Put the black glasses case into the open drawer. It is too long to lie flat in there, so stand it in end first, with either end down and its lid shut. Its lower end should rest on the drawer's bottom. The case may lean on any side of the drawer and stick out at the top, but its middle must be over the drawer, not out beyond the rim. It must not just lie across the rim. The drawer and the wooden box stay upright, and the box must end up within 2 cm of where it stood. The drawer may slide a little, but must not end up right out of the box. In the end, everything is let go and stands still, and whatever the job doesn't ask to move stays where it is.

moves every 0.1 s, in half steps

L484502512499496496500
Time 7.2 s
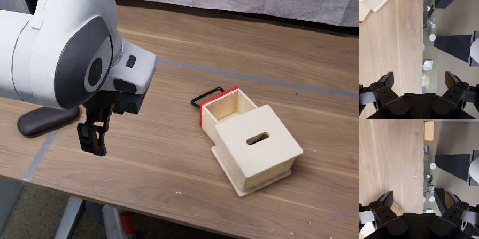C556 R591647309498600498474497404084e562561196 L468649340499600497475497403085e442560228

L468506522498492492500
L437514544499484486500
L412522562496480483500
L388536581494476477500
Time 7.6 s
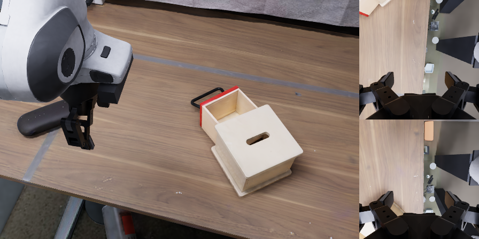C556 R591647309498600498474497404084e562561196 L460649345506600499483500401085e441559230

L377548594493474473500
L375562602493472471500
L377572604493470471500
L379582605493470473500
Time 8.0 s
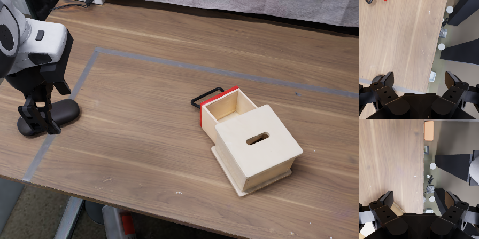C556 R591647309498600498474497404084e562561196 L441656357521598501498501400085e441555244

L383588604495470472500
L385596602498470474500
L384604600500470473500
L385614596500470475500
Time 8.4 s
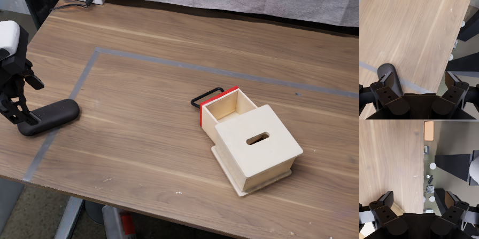C556 R591647309498600498474497404084e562561196 L425668370537593507515501401085e441554267

L387622593502470475500
L392632588502470475500
L397642583504470474500
L414638570504474474500
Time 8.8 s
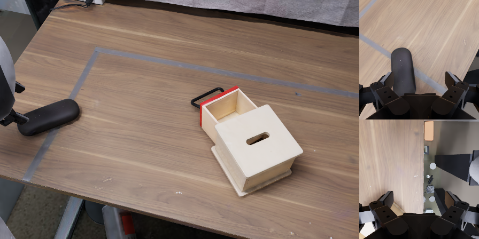C556 R591647309498600498474497404084e562561196 L409684381546587518533502405085e440560292

L430632560504476474500
L454608548505480478500
L471586540505484480500
L487552530505492486500
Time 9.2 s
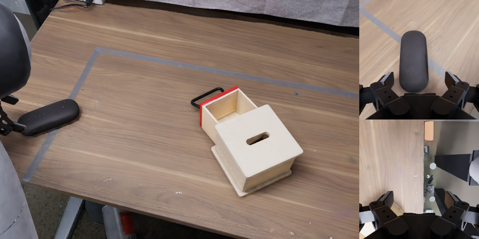C556 R591647309498600498474497404084e562561196 L401700386551582525543500410085e436570309

L497524523504496491500
L502506518504500493500
L506500515505500495500
L505500511503500495500
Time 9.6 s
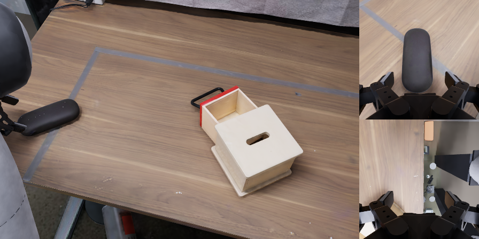C556 R591647309498600498474497404084e562561196 L400702387552581526544500410085e435572312

L506504509503500495500
L504504507
L501506504
L499506502
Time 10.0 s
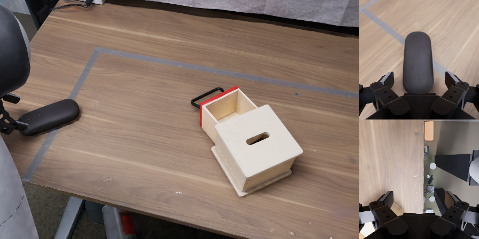C556 R591647309498600498474497404084e562561196 L401701388554580527544501410085e435572312

L498506500
L498504500
hold
hold
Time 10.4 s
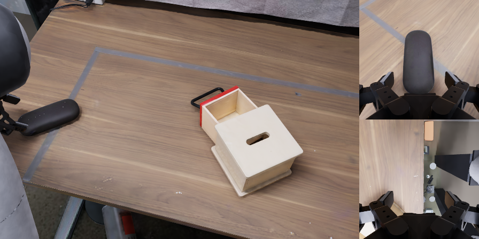C556 R591647309498600498474497404084e562561196 L401702388554580526544500410085e435573312

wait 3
L507518502
L512536507500498500500
L514548509
L514556509
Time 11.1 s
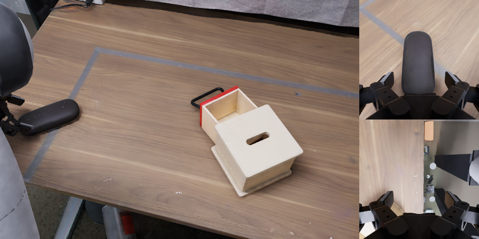C556 R591647309498600498474497404084e562561196 L403705389555579527544500410085e435574314

L506552509
L500544508
L496532509
L496526507
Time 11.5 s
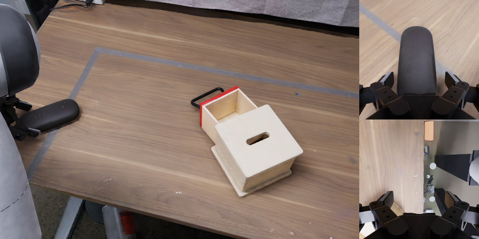C556 R591647309498600498474497404084e562561196 L405712390556579526544499410085e435578318

L496522507
L496522507
L496522507
L495520505
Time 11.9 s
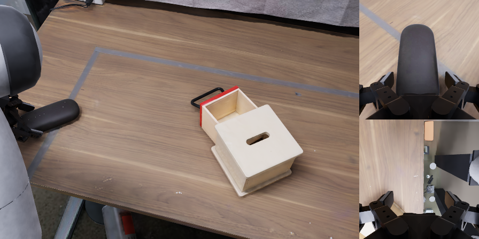C556 R591647309498600498474497404084e562561196 L406714390556579526544499410085e434579319

L493514504
L492510502
L490506502
L490504502
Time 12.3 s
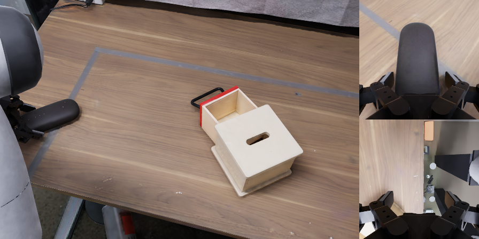C556 R591647309498600498474497404084e562561196 L406715390555579526544499410085e434580319

L490504502
L494504501
L496502501
hold
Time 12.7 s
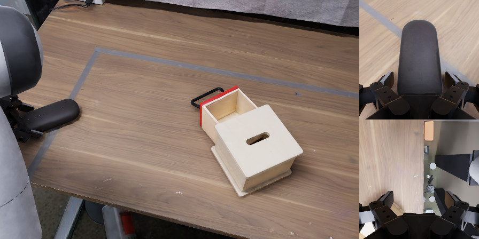C556 R591647309498600498474497404084e562561196 L405716391554580527544500410085e434580319

hold
hold
L502500500500498500460
L502500500500498500460
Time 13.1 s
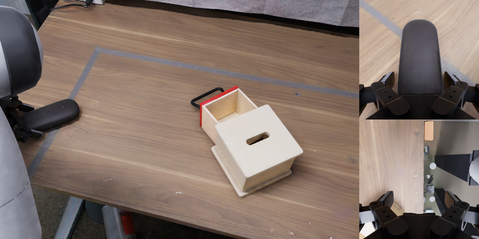C556 R591647309498600498474497404084e562561196 L405716391553580527545501411075e434580319

L501498498500498498460
L501498498500500498460
L503486497500500498460
L503472497500500498460
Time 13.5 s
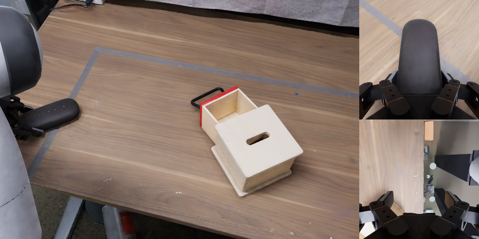C556 R591647309498600498474497404084e562561196 L405716391553580527545501411067e434579319

L508442498498502500460
L512412497497504503490
L525380494493516512490
L538360487487526522490
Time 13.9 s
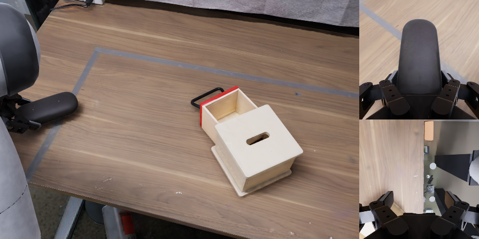C556 R591647309498600498474497404084e562561196 L405708393552582525541502409067e436576315

L557352482485536530490
L571354479484542537490
L583366478485544541490
L590378474488544542490
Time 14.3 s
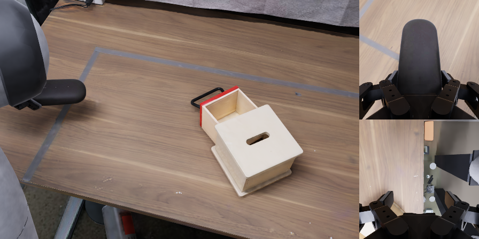C556 R591647309498600498474497404084e562561196 L414687394541591510520502402067e443565304

L599388474490542544490
L604396473494542545490
L613404473498542544490
L621410475500544543490
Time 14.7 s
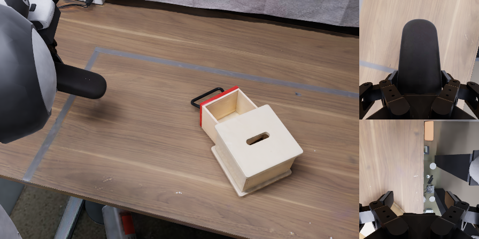C556 R591647309498600498474497404084e562561196 L430673394521598500496501400067e448559292

L628420475504542542490
L631426479506542542490
L631436481510540541490
L630442483512538540490
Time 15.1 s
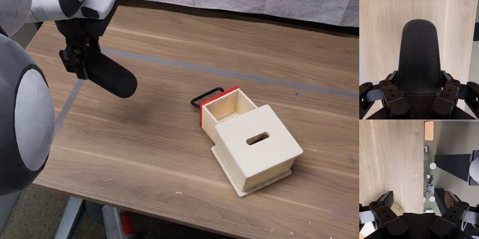C556 R591647309498600498474497404084e562561196 L453662394502600500472500404067e451555283

L630452485514538540490
L629456487516536539490
L629464489517536537490
L628468494519536537490
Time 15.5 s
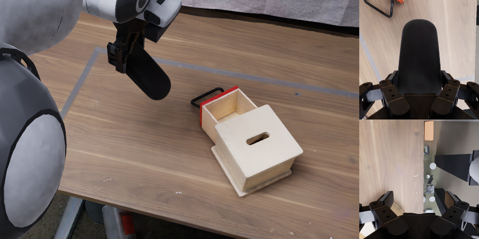C556 R591647309498600498474497404084e562561196 L476657393486599508453500412067e455555279

L627470498523536536490
L629472506525536535490
L630478512527538535490
L634486519529538536490
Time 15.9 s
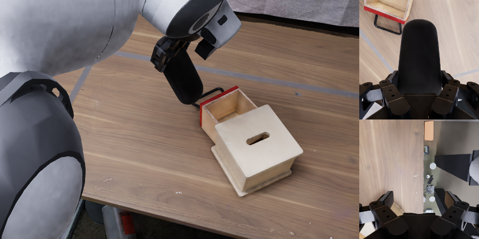C556 R591647309498600498474497404084e562561196 L497654391475594522435500424067e460555279

L636498525533540535490
L637508529537540532490
L621514530536538528490
L600516529533534525490
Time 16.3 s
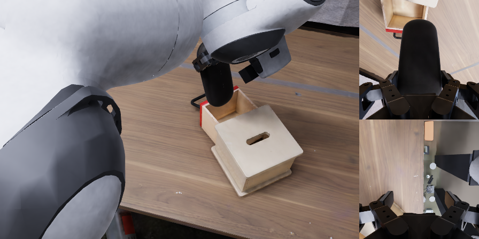C556 R591647309498600498474497404084e562561196 L519656392469585542419500441067e466557281

L569512531528526520490
L548504529524520515490
L524494529519510510490
L508486525516504506490
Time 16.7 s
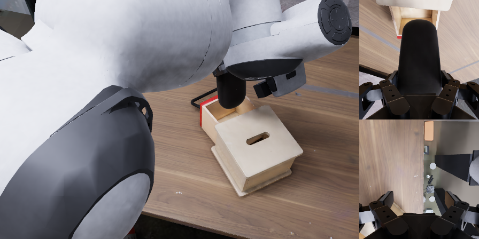C556 R591647309498600498474497404084e562561196 L527660393469580551414499450067e471558284

L501482522514500505490
L499480521513500503490
L499482521513500503490
L498484519513498503490
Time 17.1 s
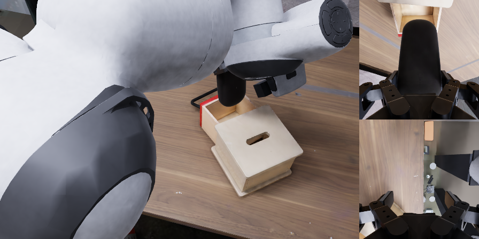C556 R591647309498600498474497404084e562561196 L527659394469579553413499450067e471559284

L499486515509498502490
L498492511505500503490
L498496507
L497498503
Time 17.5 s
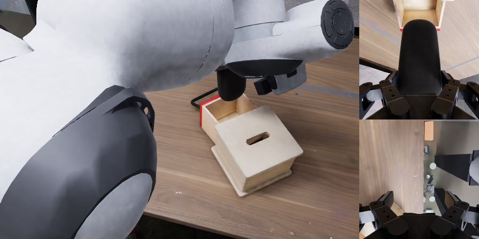C556 R591647309498600498474497404084e562561196 L527657395469577556413500450067e471559284

hold
hold
hold
hold
hold
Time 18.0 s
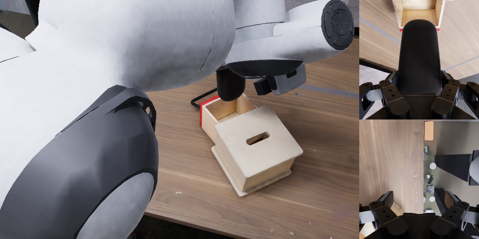C556 R591647309498600498474497404084e562561196 L527658395468577556413500450067e471559284

hold
hold
hold
L500520500500496498490
L500540500497492497490
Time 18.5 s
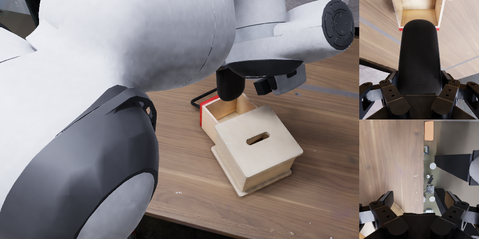C556 R591647309498600498474497404084e562561196 L526658395468577555414500449067e472559285

L502568500497492497490
L502590500497494497490
L504584501
L509584502
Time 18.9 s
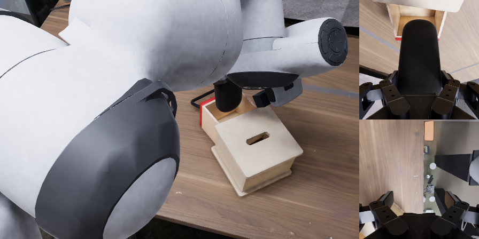C556 R591647309498600498474497404084e562561196 L526669395465577553416499446067e475561289

L509576502
L507566502
L507554502
L507546502499504494490
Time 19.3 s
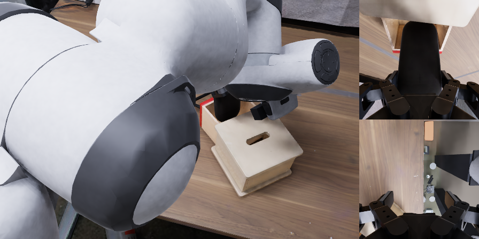C556 R591647309498600498474497404084e562561196 L526679394465577553416499446067e478564293

L507536502499504494490
L507530502
L505526503
L507524502
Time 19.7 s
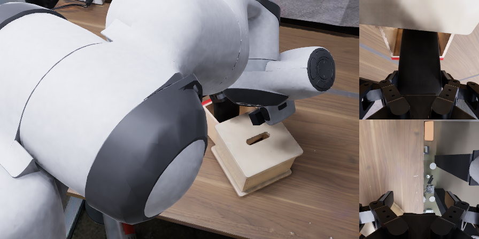C556 R591647309498600498474497404084e562561196 L526683394465578553416499446067e480566294

L507518502
L507518502
L507520502
L507518502
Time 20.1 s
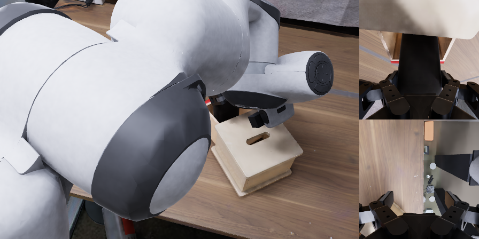C556 R591647309498600498474497404084e562561196 L526685394465578553416499446067e481566295

L507514502
L507510502
L507506502
L507504502
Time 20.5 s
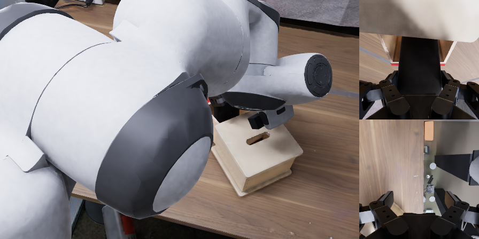C556 R591647309498600498474497404084e562561196 L527687394466578553415499447067e481567296

L504504501
hold
hold
hold
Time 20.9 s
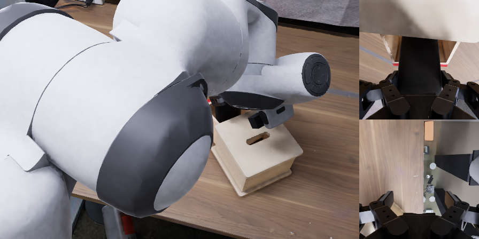C556 R591647309498600498474497404084e562561196 L527687395468578553415501447067e481567296

hold
hold
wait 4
L497498497500500500518
L499498496500500500518
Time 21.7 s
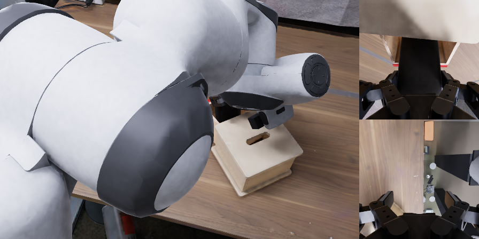C556 R591647309498600498474497404084e562561196 L527687395468578553415501447070e481567296

L499496496500500500518
L499496496500500500512
L502484491
L507474486
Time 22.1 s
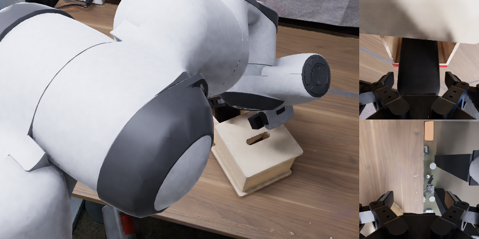C556 R591647309498600498474497404084e562561196 L528687395468578553415501447085e481567295

L512446474
L516422463
L519392450
L518372438
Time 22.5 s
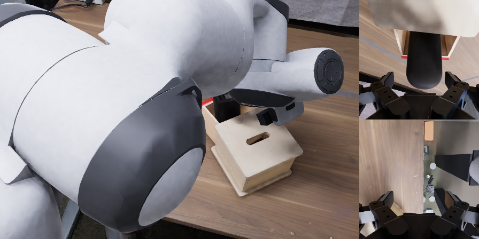C556 R591647309498600498474497404084e562561196 L532678393469577556415503448085e479564291

L513366435493496504500
L509368436493498504500
L501390446491498504500
L497412453490498502500
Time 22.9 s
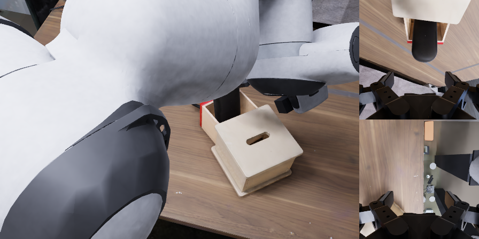C556 R591647309498600498474497404084e562561196 L535658387469576557415504448085e473559283

L493450463488498503500
L491478471488498503500
L492498475488498503500
L492506477488498503500
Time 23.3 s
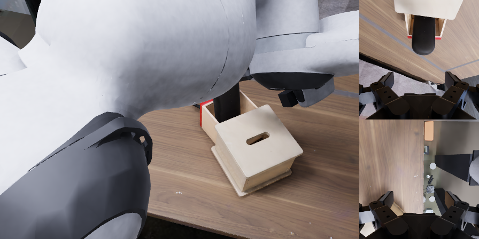C556 R591647309498600498474497404084e562561196 L535653386469576557415504448085e471557280

L492506477488498503500
L492506477488498503500
L495502481490498502500
L497500486494500501500
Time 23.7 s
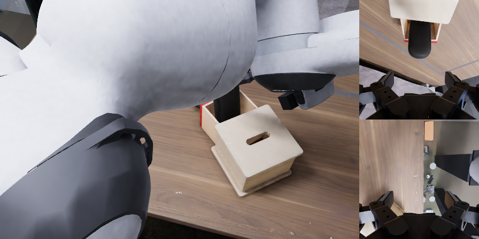C556 R591647309498600498474497404084e562561196 L535654384467578554415501447085e471557280

L499496494
L498494499
L496496501
L496498501
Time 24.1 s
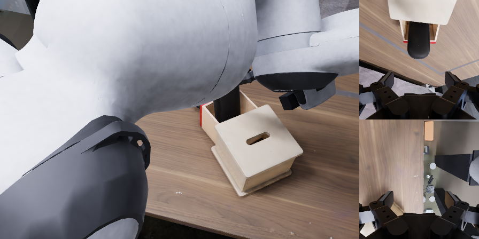C556 R591647309498600498474497404084e562561196 L535653383467578553415501447085e471557280

hold
L496502501
L498502500
L499502502
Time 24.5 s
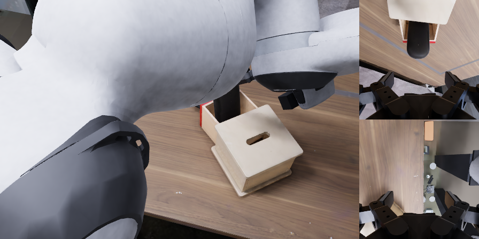C556 R591647309498600498474497404084e562561196 L534654383467578553415500447085e470557280

hold
hold
hold
hold
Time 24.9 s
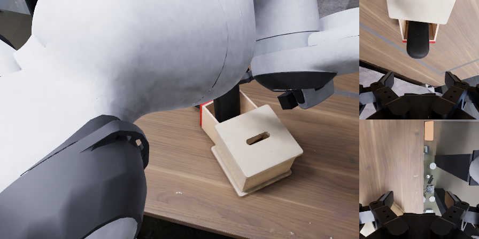C556 R591647309498600498474497404084e562561196 L534654383467578553415500447085e470557280

hold
hold
hold
hold
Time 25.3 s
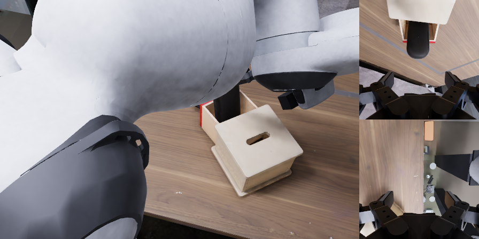C556 R591647309498600498474497404084e562561196 L534654383467578553415500447085e470557280

hold
hold
hold
hold
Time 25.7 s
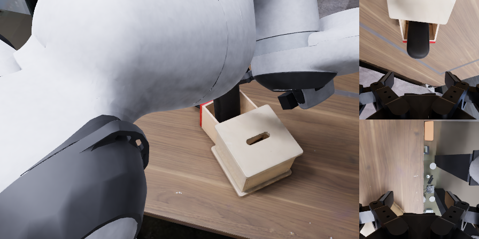C556 R591647309498600498474497404084e562561196 L534654383467578553415501447085e470557280

done
